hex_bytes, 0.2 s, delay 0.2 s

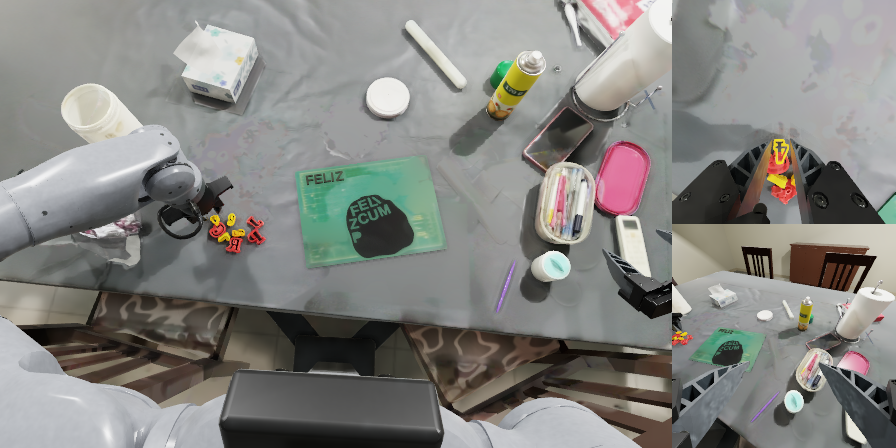R 407 523 125, -26 59 77, 95 0 32, 82. L -261 807 254, 1 100 -2, 83 0 56, 21. Camera 825, 0 96 28, 100 0 0

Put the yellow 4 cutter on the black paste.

800800800800800800017800800800800800800F2C
